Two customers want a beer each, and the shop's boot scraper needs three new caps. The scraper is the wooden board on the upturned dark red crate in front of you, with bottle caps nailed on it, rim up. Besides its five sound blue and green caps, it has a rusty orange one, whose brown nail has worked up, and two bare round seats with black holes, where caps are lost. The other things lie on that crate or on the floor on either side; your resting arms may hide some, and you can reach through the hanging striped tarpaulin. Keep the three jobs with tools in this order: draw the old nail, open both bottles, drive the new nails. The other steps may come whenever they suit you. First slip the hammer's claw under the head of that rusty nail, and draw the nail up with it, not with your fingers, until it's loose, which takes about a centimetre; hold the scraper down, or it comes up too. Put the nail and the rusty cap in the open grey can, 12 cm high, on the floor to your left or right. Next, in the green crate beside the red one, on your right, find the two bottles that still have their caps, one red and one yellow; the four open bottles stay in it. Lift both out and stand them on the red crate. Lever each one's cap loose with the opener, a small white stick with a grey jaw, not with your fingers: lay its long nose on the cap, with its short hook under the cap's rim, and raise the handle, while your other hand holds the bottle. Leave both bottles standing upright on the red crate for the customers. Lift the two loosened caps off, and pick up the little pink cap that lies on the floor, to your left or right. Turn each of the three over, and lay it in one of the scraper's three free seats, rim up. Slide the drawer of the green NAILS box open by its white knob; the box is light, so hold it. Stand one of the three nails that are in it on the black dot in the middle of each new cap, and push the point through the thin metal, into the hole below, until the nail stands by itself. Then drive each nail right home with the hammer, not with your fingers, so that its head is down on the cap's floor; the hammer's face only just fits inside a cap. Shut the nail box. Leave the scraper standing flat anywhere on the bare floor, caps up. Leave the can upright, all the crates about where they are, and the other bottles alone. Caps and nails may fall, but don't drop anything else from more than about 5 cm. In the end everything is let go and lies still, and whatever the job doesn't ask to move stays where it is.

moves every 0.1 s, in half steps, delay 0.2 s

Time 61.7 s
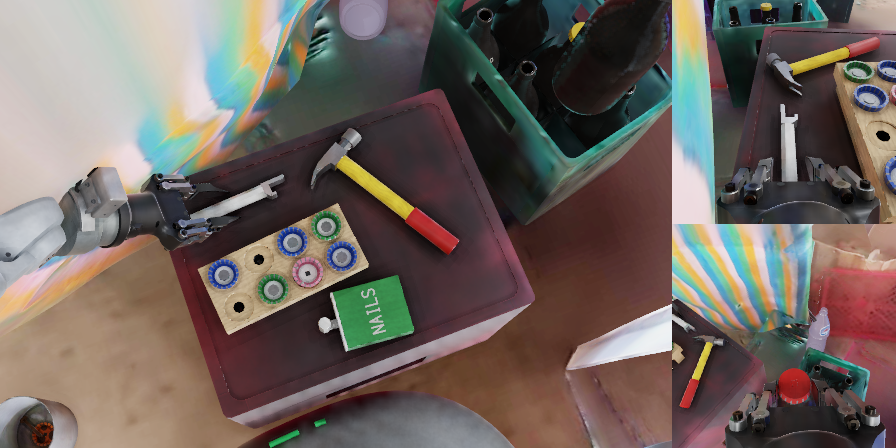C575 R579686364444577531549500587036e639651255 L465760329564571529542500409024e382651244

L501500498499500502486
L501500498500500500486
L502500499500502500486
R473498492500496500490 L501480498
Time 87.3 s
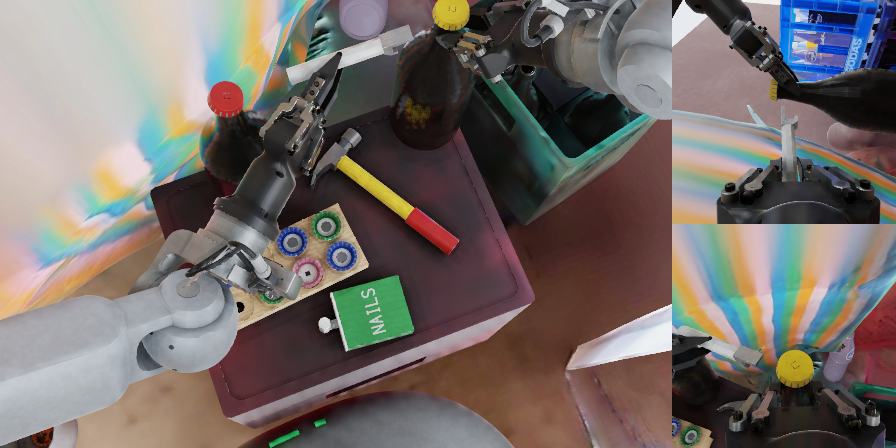C575 R525696356451573547569500572026e625614260 L499692348548490587516599502016e385669247

R505532495
R501516498
R501512498e487484503
R501508498e485480502
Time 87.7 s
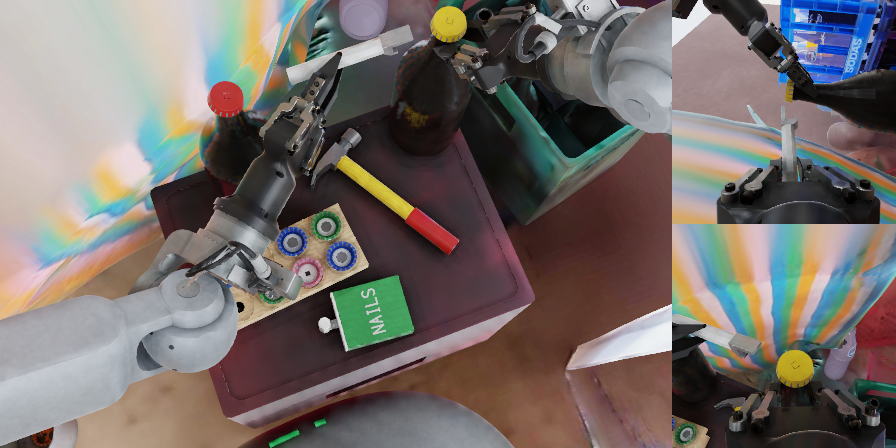C575 R526702356452574547569499572026e622611261 L499692348548490587516599502016e385669247

R504508499
R502506499
hold
hold
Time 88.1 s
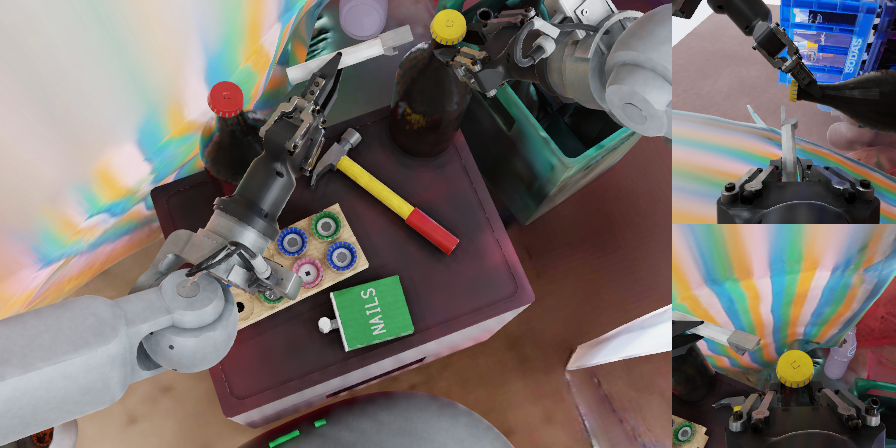C575 R526703356452574547569499572026e621609261 L499692348548490587516599502016e386669248

hold
L510500507502502501490
L519502514502506501490
L531502517
L536502520
L538500513
